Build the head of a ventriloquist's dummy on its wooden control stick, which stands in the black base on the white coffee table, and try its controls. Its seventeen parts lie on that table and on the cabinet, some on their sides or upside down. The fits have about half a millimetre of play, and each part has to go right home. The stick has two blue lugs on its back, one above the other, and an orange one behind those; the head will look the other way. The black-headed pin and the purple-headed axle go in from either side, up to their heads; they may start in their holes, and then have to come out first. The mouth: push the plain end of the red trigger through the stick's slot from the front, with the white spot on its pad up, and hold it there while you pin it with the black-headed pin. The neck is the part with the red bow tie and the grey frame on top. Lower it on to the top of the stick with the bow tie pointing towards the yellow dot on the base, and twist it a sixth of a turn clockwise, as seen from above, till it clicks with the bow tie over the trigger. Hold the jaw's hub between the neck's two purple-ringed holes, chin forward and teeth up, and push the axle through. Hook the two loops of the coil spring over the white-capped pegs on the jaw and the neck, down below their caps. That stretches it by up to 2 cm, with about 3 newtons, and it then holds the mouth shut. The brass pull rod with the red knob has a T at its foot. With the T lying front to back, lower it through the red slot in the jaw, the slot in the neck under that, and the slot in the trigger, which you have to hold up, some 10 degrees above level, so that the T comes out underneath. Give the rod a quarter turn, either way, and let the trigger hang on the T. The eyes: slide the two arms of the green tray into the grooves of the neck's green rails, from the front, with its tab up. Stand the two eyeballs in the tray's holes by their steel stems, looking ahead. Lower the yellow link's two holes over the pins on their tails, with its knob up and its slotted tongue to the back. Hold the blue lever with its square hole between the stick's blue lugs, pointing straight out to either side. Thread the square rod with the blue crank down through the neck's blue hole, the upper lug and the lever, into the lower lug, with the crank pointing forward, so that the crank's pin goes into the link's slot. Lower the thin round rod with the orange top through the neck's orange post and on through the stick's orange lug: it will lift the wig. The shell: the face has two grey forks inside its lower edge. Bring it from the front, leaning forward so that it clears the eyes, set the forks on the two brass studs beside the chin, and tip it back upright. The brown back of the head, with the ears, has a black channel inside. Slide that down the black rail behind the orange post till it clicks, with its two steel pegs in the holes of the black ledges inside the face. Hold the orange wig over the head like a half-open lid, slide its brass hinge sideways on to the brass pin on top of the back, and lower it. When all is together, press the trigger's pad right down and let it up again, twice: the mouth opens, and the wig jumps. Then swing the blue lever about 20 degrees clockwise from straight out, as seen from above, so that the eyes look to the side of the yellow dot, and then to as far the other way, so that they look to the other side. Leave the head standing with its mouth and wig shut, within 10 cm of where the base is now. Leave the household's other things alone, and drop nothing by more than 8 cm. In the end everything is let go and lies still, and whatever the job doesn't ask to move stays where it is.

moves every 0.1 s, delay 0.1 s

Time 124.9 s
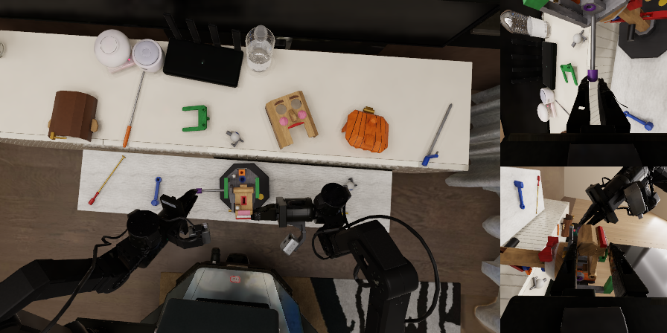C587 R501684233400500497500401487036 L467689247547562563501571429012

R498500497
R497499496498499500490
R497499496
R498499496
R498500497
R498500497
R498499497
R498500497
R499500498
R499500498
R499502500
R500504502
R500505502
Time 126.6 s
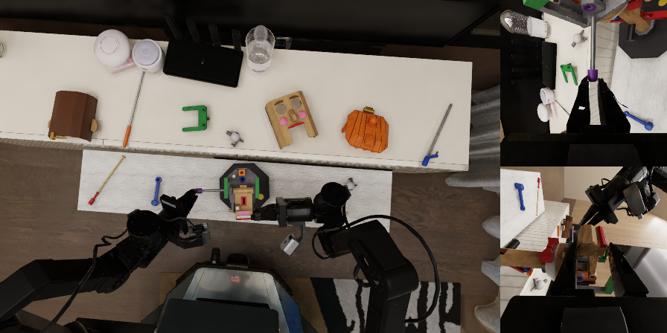C587 R501684233400500496501401488036 L467689247547562563501571429012

R500498500
R500497500
R500497500
R500497501
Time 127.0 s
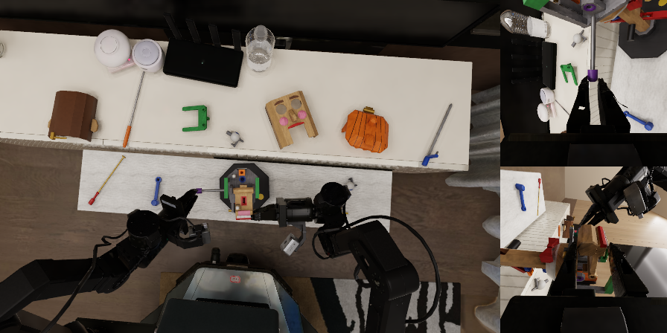C587 R501684233400500496500401490036 L467689247547562563501571429012

R500497501
R500497501
R500496498502500501490
R499494496
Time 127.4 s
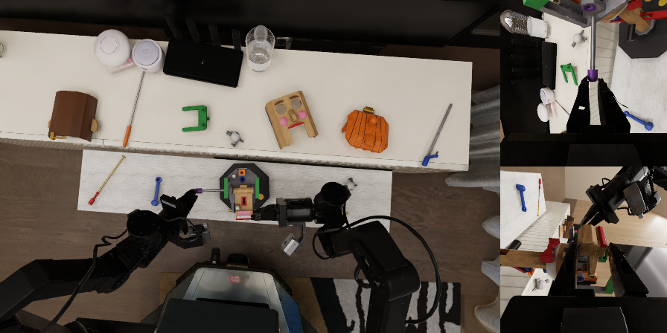C587 R501684233400500496500401490036 L467689247547562563501571429012

R499495497
R499495500
R499496501
R499496501
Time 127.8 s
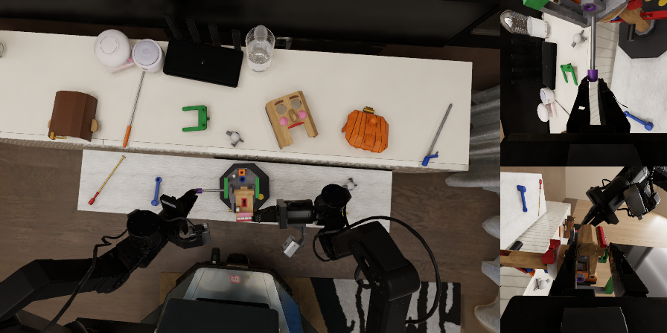C587 R501685232400501497500400490036 L467689247547562563501571429012

R499496501
R499495501
R499496500
R500497500
R500498500
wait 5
R499499495
R498499490
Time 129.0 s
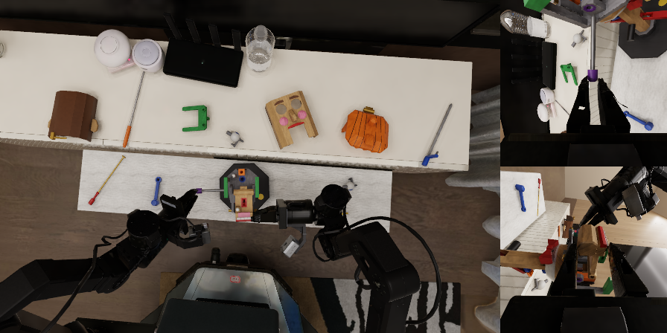C587 R501684232400500497500401489036 L467689247547562563501571429012

R498503489
R499507492
R500509494
R500509496
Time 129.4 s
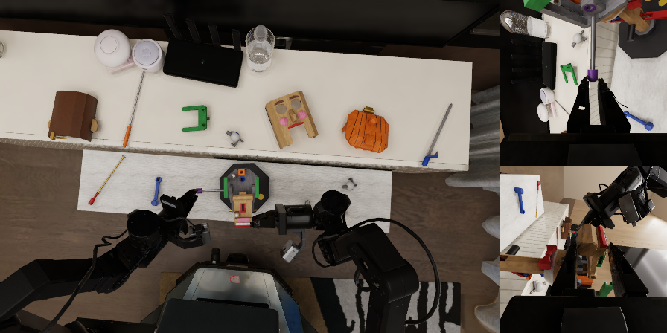C587 R500684229400500496501401488036 L467689247547562563501571429012

R500509498
R501510500500501499490
R501511501
R501510501
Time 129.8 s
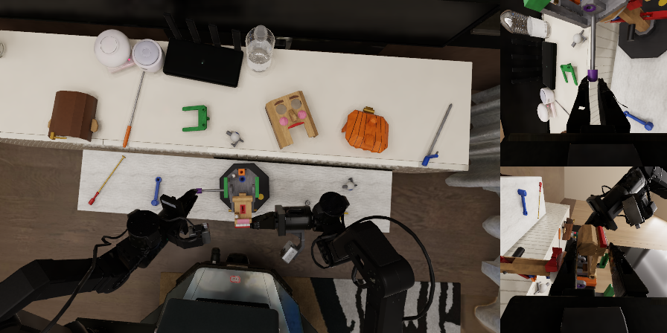C587 R500686228400500496501401488036 L467689247547562563501571429012

R501507501
R501505501
R501503501
R501503501
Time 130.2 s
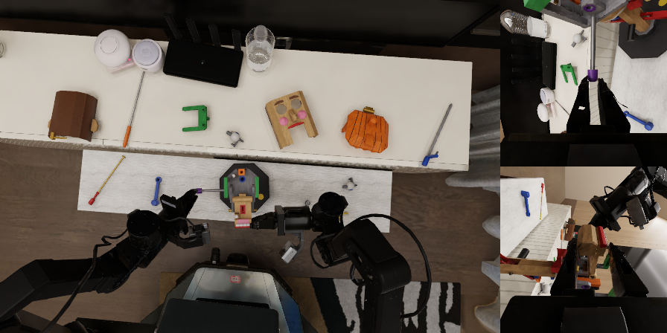C587 R500688228400501497500401489036 L467689247547562563501571429012

R501502501
R501502501
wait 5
R500499501
R500497503
R500497502
hold
hold
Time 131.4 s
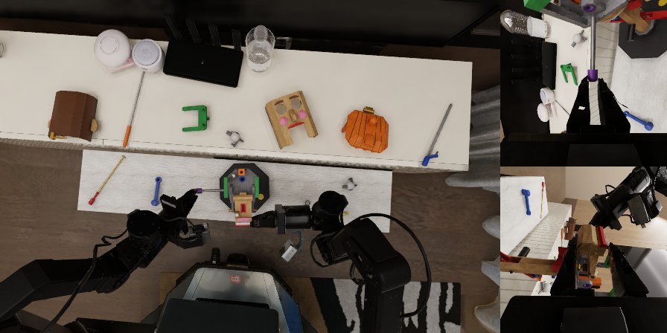C587 R500688229400501497500401489036 L467689247547562563501571429012

hold
R500501499
R500503498
R500503498
R500502499
R500502499
hold
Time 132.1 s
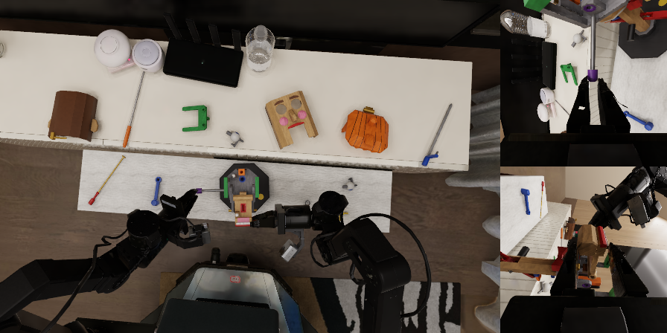C587 R500688229400500497500401488036 L467689247547562563501571429012

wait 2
R499501499499499499490
R498500499
hold
R499498501
R500498501
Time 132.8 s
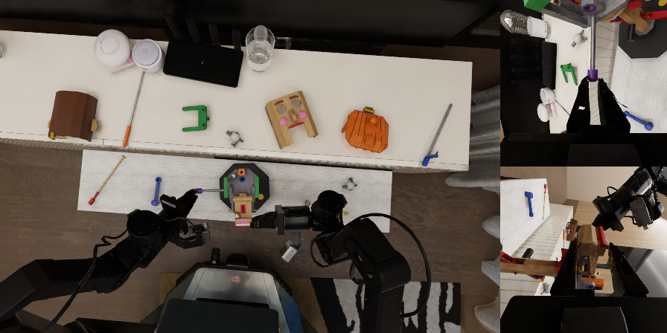C587 R500689228400501496499401489036 L467689247547562563501571429012

R500498501
hold
hold
hold
R500500503501500500490
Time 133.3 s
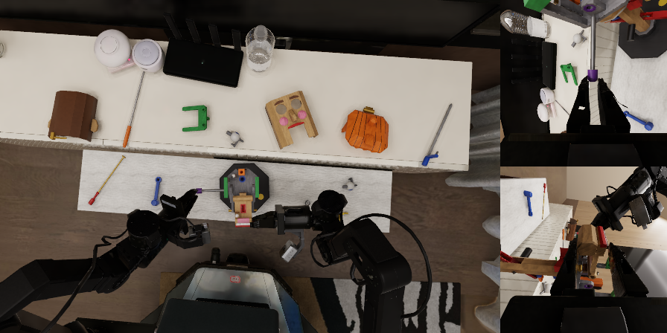C587 R500689228400501496499401489036 L467689247547562563501571429012

R501499506503500501490
R501500507504500501490
R500503507504500500490
R500504507
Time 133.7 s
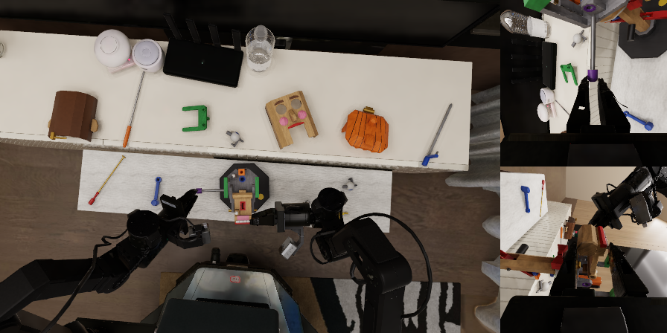C587 R500688231400501497499401484036 L467689247547562563501571429012

R501504506501500500490
R501504504
R501504505
R500504507
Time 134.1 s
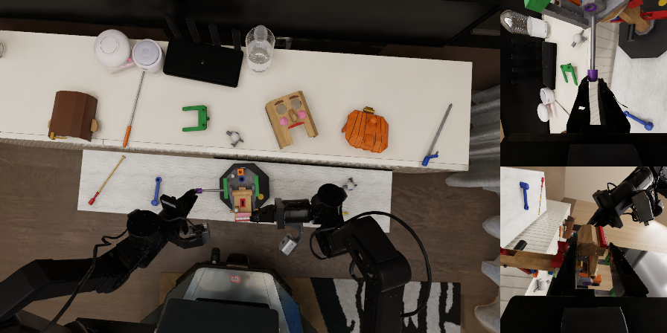C587 R500689232400501496500401483036 L467689247547562563501571429012

R501503505
R501503502
R501503501
R501503501
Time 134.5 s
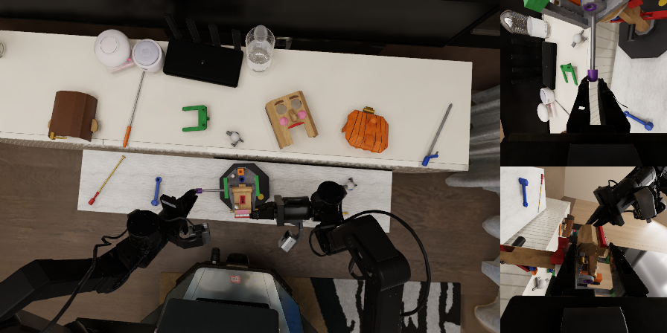C587 R500689234400501496500402482036 L467689247547562563501571429012

R501502500
R501502500
R501502500
R501502500
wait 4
R500496495
R499491490500500501490
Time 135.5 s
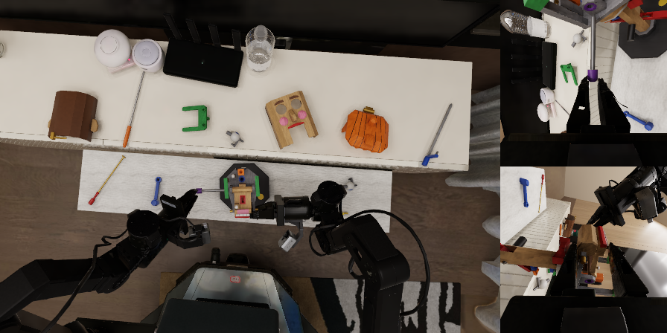C587 R500689234400501496500402483036 L467689247547562563501571429012

R499491488499499501490
R499491489498499501490
R499492491497499500490
R499492492498499500490
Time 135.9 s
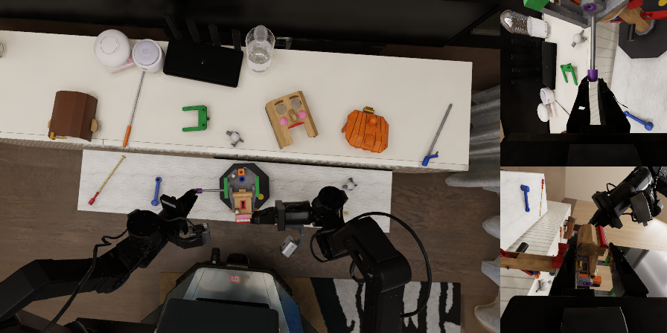C587 R500688230400501496500401486036 L467689247547562563501571429012

R498493495
R498495497
R498496498
R498497498
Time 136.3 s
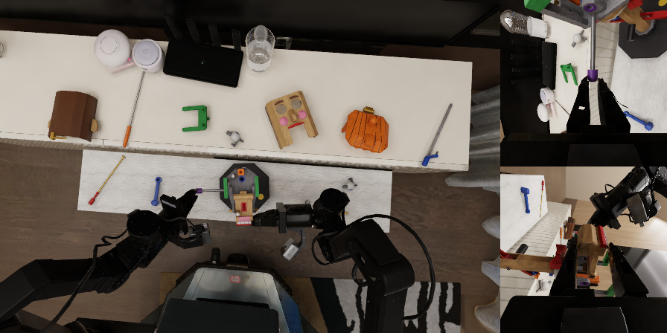C587 R501687229400501496500401487036 L467689247547562563501571429012

R498497498
R498497498
R498498499
hold
hold
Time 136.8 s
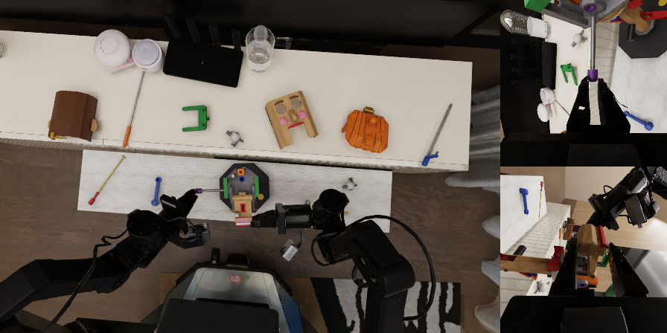C587 R500687229400501496500401487036 L467689247547562563501571429012

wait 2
R501503501
R503505501499500501490
R504507501498499501490
R502506500
R502504501
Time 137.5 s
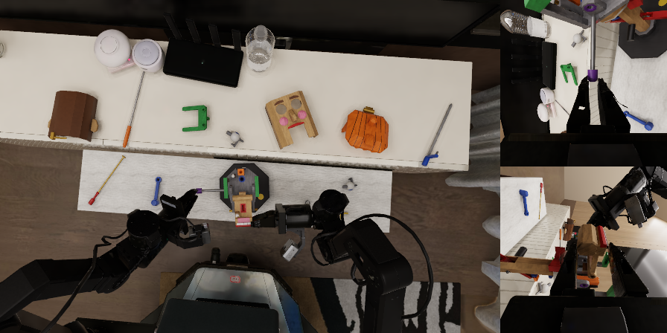C587 R501688229400500495501401489036 L467689247547562563501571429012

R501502501
hold
hold
hold
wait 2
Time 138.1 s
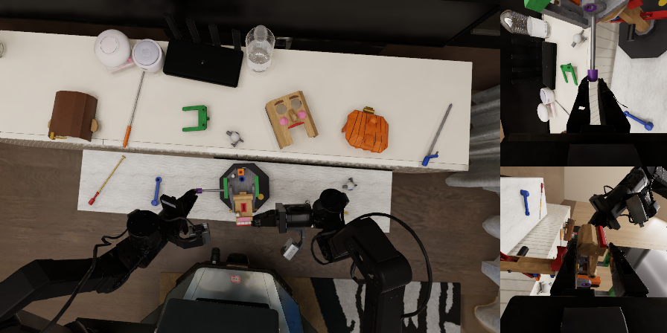C587 R501688229400500495501401489036 L467689247547562563501571429012

hold
hold
R499499499
R498497498
R498498498
R499499499
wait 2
R500501498499500499490
R500504497498500498490
R500502498
hold
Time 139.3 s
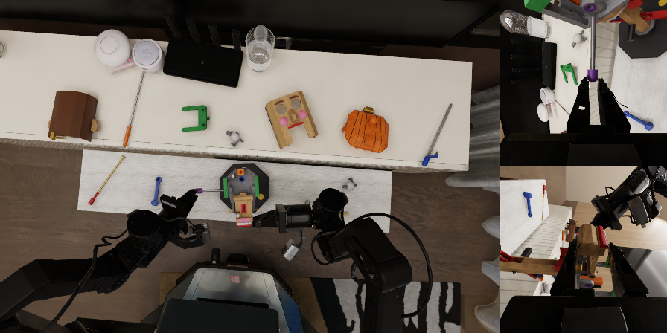C587 R501689228400501495500400490036 L467689247547562563501571429012

hold
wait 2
R500499501
R501498502
R501498502
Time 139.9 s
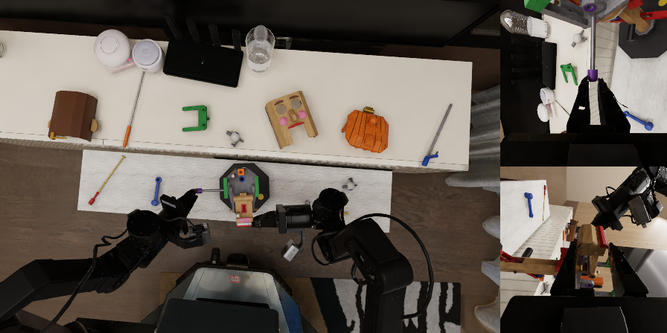C587 R501689228400501495499400491036 L467689247547562563501571429012

R501498501
hold
hold
hold
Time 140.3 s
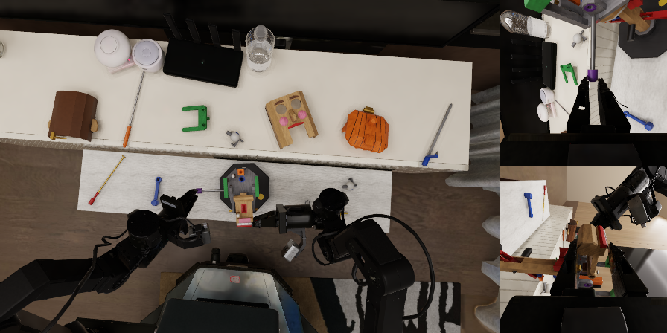C587 R501688229400501495499400490036 L467689247547562563501571429012

R500501504503500501490
R500502506505500502490
R499503507504500501490
R499505506503500501490
R500504507
R500505506501500500490
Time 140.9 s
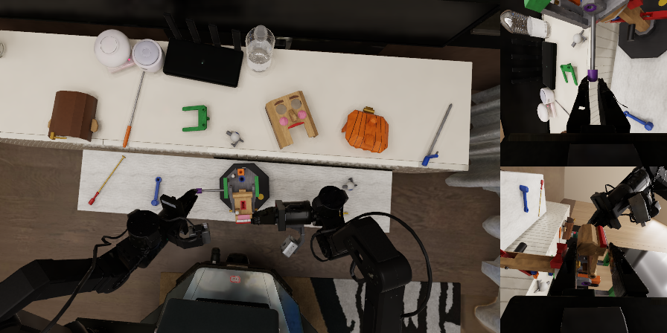C587 R500688231400500495501401485036 L467689247547562563501571429012

R500504507
R500503508
R500503507501500500490
R501503504
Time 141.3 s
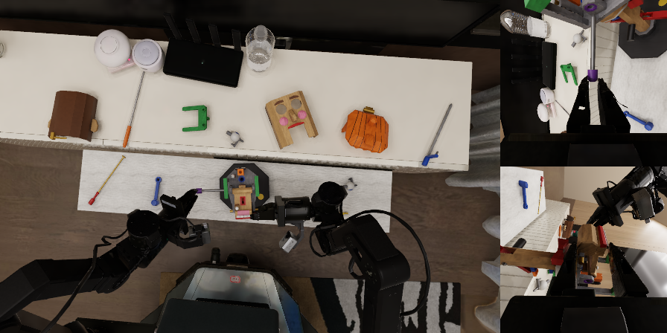C587 R500689234400500496501401483036 L467689247547562563501571429012

R501502501
R501502500
R501502500
hold
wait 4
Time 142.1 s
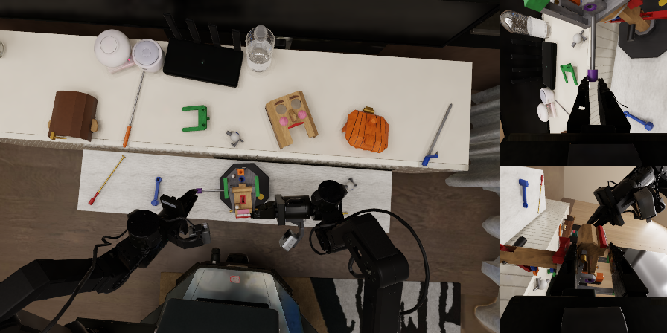C587 R500689234400500495501401483036 L467689247547562563501571429012

R500496495
R499492490
R499492488498499501490
R499491490498499501490
R499493492497500500490
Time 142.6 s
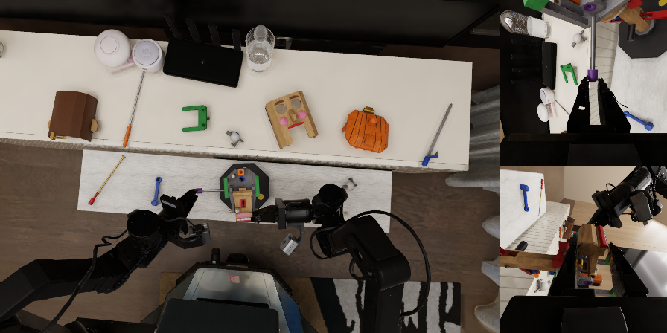C587 R501689231400500495501401485036 L467689247547562563501571429012

R500494492
R499495495
R499496497
R498497499
